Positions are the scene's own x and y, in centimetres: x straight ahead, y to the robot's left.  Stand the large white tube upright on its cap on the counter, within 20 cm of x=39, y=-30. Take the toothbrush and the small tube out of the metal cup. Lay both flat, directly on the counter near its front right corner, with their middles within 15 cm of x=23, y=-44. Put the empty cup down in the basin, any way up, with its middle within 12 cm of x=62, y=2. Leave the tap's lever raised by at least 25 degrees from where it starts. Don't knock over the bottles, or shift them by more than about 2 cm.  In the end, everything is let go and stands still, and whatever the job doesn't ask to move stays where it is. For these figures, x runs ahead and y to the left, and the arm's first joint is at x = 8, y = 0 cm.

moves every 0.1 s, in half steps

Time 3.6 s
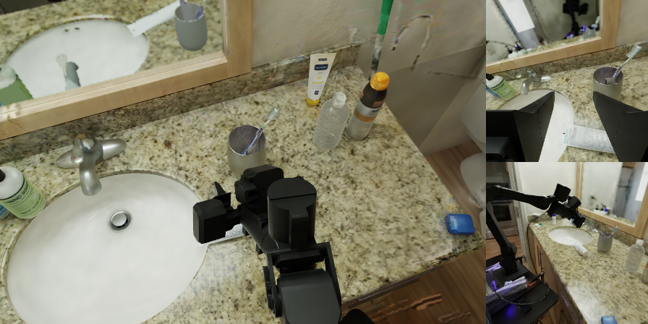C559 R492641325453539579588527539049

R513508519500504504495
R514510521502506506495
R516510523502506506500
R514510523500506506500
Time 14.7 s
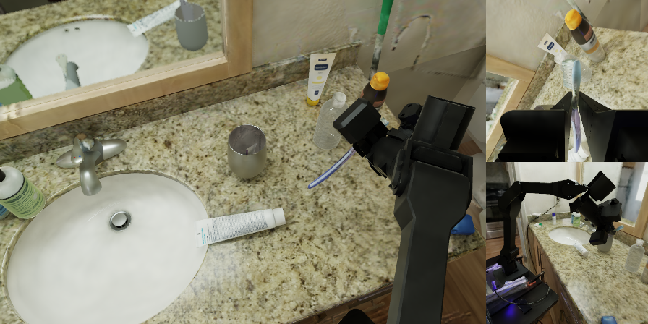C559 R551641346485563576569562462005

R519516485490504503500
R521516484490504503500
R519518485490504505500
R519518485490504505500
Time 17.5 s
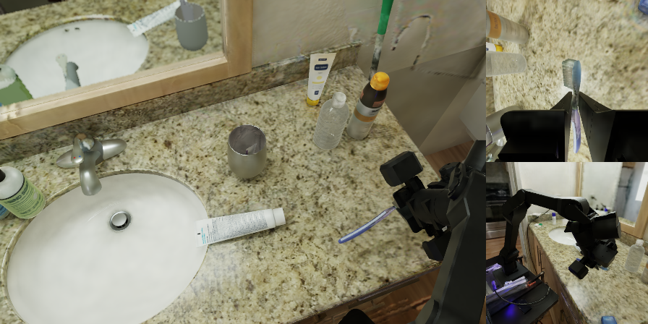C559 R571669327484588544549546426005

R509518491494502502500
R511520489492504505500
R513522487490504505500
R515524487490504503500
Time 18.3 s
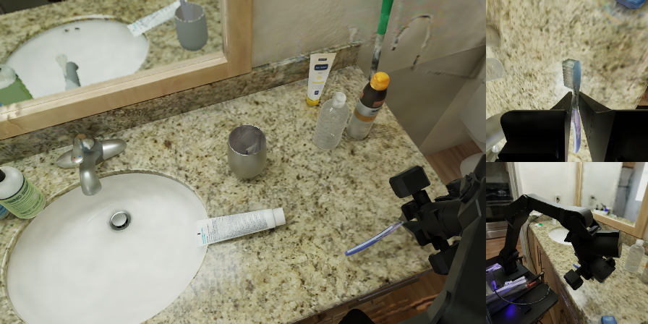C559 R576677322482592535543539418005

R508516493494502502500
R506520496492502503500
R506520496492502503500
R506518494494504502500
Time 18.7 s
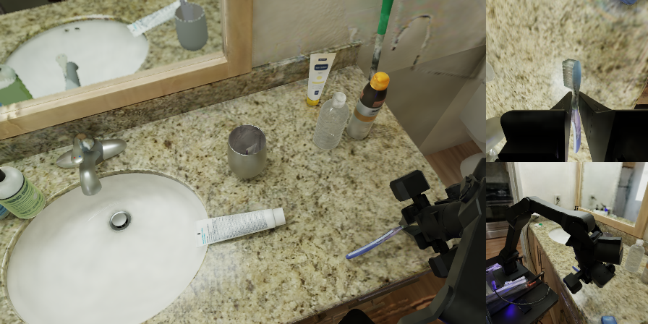C559 R577681321481593531541536416005

R504516496494504502500
R504516496494502502500
R504514496
R504512496496502500500
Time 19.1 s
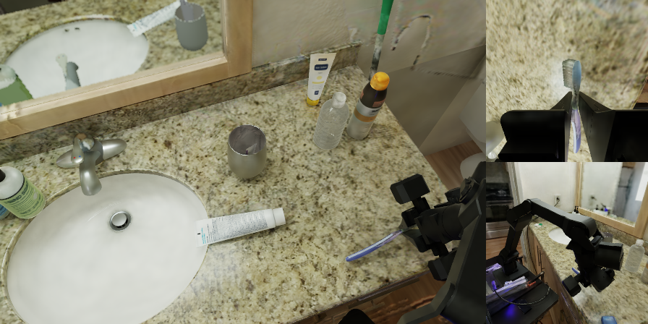C559 R577684320480594528539534414005

R504512496
R502508498496502502500
R500508498
R500510500
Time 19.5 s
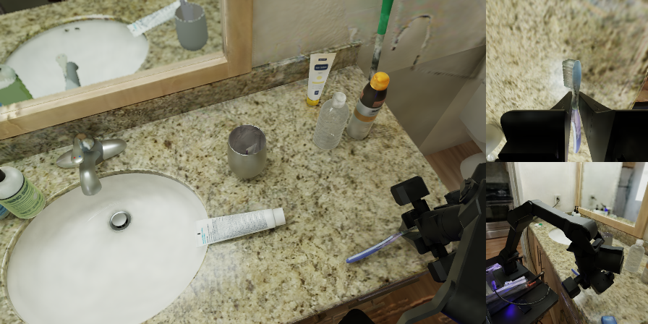C559 R578685320480594526538532413005

R500508500
R498510500
R500510500
R500510500498502500500
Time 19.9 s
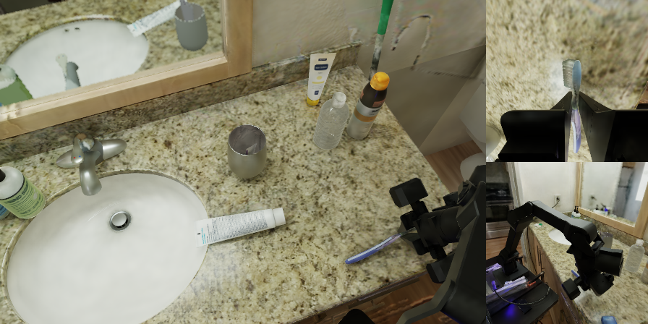C559 R578687320480594526538532413005

R500510500
R500510500
R498510500498500502500
R500508500
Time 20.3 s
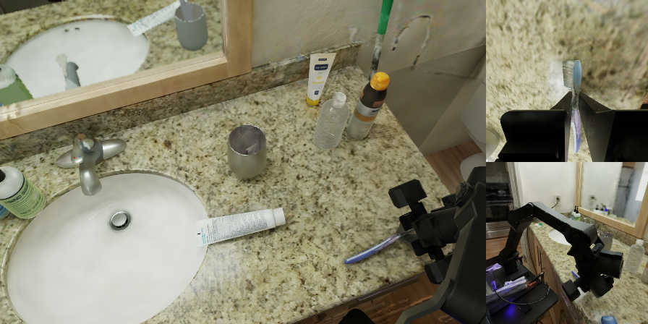C559 R578689320480595525537531413005

R500506500
R500504500
hold
hold
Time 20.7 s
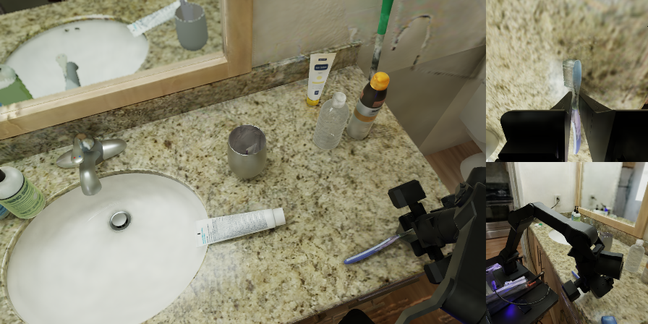C559 R578689320479595525537531412005

hold
R500502500498500500522
R500500500500500500522
R498500500500500500514
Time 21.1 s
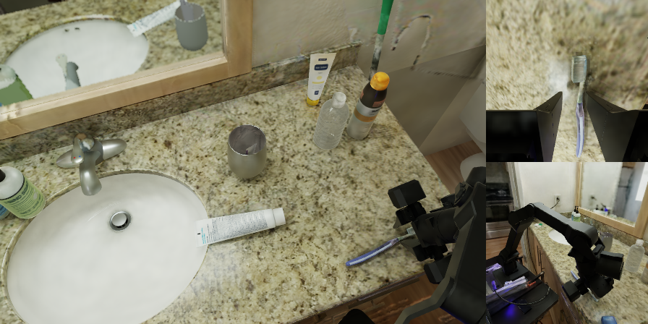C559 R578689320479595525537531412028

hold
hold
hold
hold
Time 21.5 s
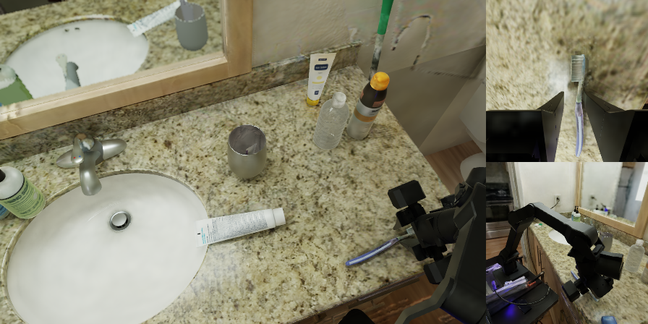C559 R578690320479595525537531412025

hold
R498476502502498496500
R496450504504494494500
R475426514507492489500
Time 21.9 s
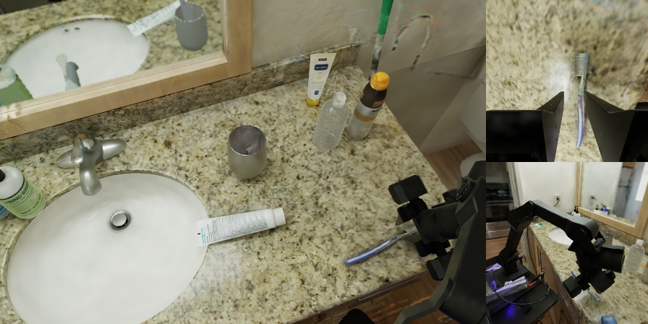C559 R577683320481595526540531414025

R454416522511490487500
R430420531511488487500
R421430536509488487500
R419436536509488487500
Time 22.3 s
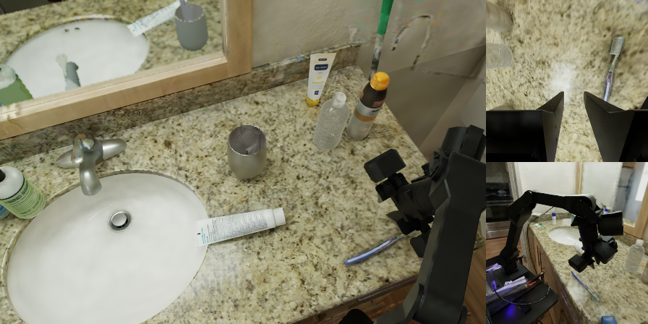C559 R563669327487594531550533420025

R417438536511490487500
R440456525507492489500
R465476513504496494500
R479486510502498496500
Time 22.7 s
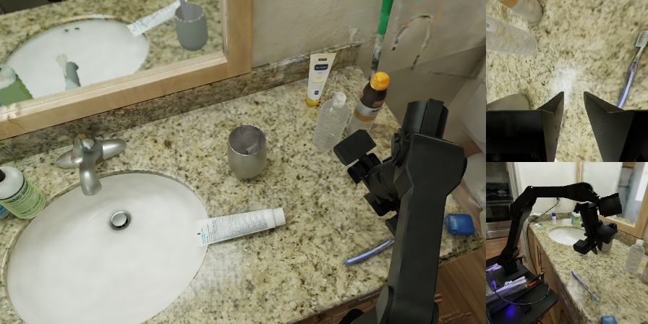C559 R553661332492594534556533424025

R477488510502498498500
R475486510504496496500
R475488508504496496500
R473486508
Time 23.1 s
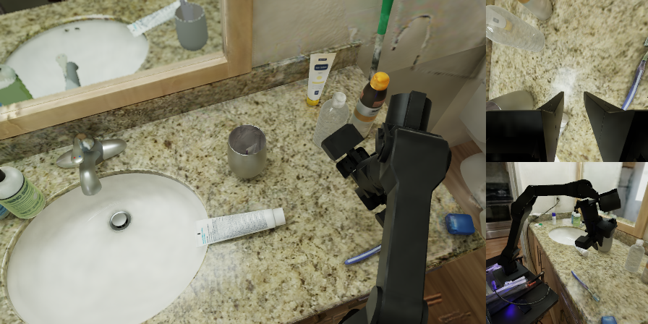C559 R548658334493593536559533426025

R481488508502498498500
R481490508502498496500
R479494508504498496500
R473492508
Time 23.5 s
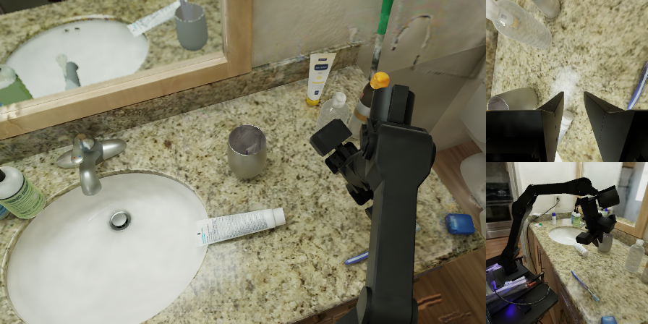C559 R544657335495593537561532427025

R473490508504498498500
R475490508504496496500
R473492508502496496500
R473490510502498496500
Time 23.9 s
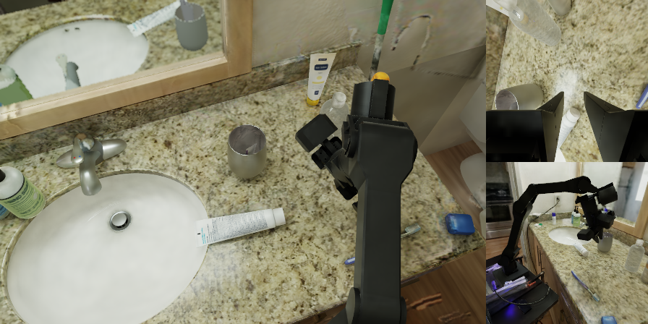C559 R538655337496592539563533430025

R479492508
R478496506502498498500
R477496508502496496500
R475494508504496496500
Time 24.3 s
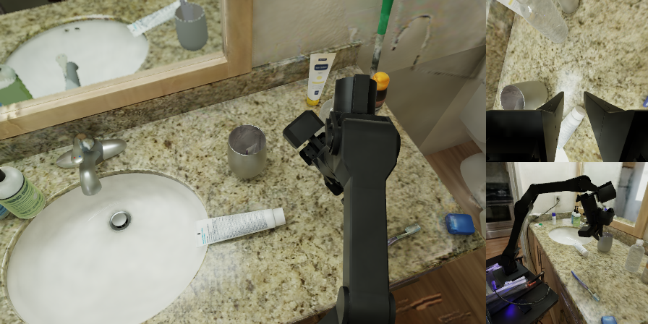C559 R533654339497591540566532432025

R473496508
R475498508502498496500
R473494508504498496500
R471494508504496496500
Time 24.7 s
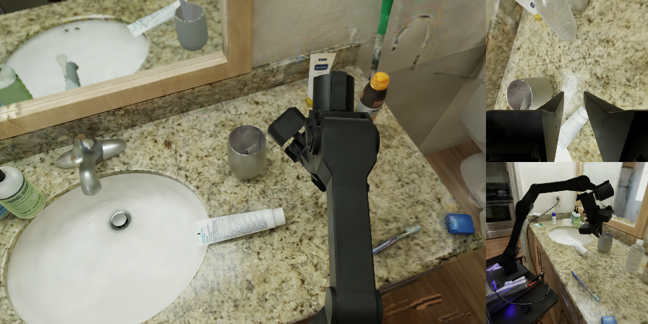C559 R527653340499591542568532434025

R478498506
R478496506502498498500
R477498508502498496500
R471498508
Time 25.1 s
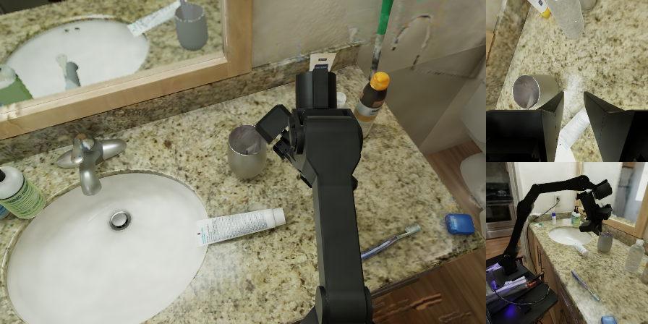C559 R522652342500590544570531435025

R471498508504496496500
R473498508
R472498506502498496500
R473496508504498496500
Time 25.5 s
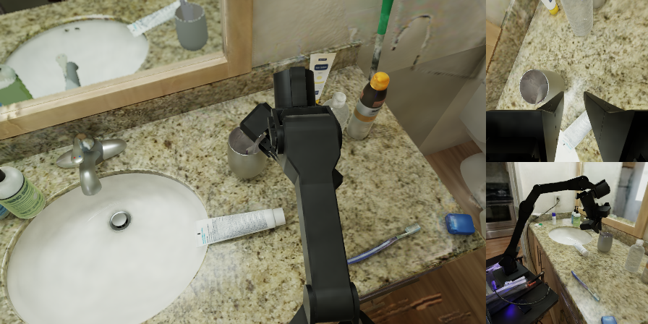C559 R517652343501589545571531437025

R478498506
R478500506502498498500
R476500506502498498500
R475500508502498496500
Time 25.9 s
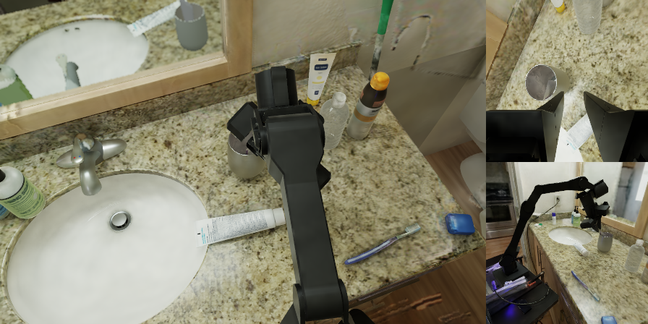C559 R512652345503588547573530439025

R474500506502496496500
R478498506
R480500506502498498500
R482500505
